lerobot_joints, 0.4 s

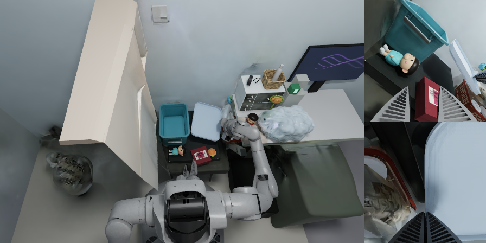R joints -40 -37 1 -106 -78 59 59, 605 -288 107, 62 9 -78, 20 94 27, 1. L joints 87 12 56 -114 -23 -25 45, 326 -59 86, 92 -9 -39, 20 -74 64, 49. Camera -128 21 1352, 52 -3 -86, -5 -100 1
{"right_j1.pos": -40.5, "right_j2.pos": -37.4, "right_j3.pos": 1.1, "right_j4.pos": -106.5, "right_j5.pos": -77.8, "right_j6.pos": 58.5, "right_j7.pos": 59.5, "right_grip.pos": 1, "left_j1.pos": 87.4, "left_j2.pos": 11.6, "left_j3.pos": 55.9, "left_j4.pos": -113.8, "left_j5.pos": -22.7, "left_j6.pos": -25.5, "left_j7.pos": 44.8, "left_grip.pos": 41}

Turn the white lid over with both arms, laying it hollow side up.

{"right_j1.pos": -31.3, "right_j2.pos": -40.5, "right_j3.pos": -11.3, "right_j4.pos": -99.7, "right_j5.pos": -88.6, "right_j6.pos": 62.0, "right_j7.pos": 51.4, "right_grip.pos": 0, "left_j1.pos": 96.4, "left_j2.pos": 18.2, "left_j3.pos": 50.8, "left_j4.pos": -124.8, "left_j5.pos": -27.3, "left_j6.pos": -16.6, "left_j7.pos": 45.1, "left_grip.pos": 42}
